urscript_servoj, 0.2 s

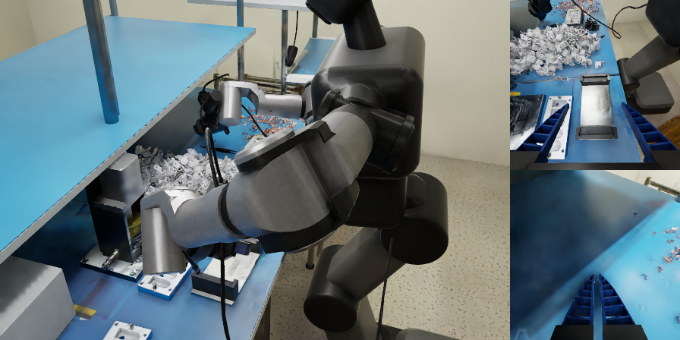R joints -34 -28 17 -82 8 77 -24, 541 -370 11, 55 -50 -67, -67 -74 0, 9. L joints -21 104 -47 -111 -29 -54 23, 238 240 111, -5 -74 -67, -100 7 0, 102. Camera -49 917 755, 26 -81 -54, -95 -30 0
servoj([-0.5998, -0.4904, 0.3026, -1.4318, 0.1457, 1.3491, -0.4132]) # right
rq_move(233) # right
servoj([-0.3605, 1.8122, -0.8138, -1.9342, -0.5090, -0.9360, 0.3997]) # left
rq_move(1) # left

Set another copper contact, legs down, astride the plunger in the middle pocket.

servoj([-0.5998, -0.4932, 0.3005, -1.4467, 0.1399, 1.3644, -0.4191]) # right
rq_move(249) # right
rq_move(0) # left
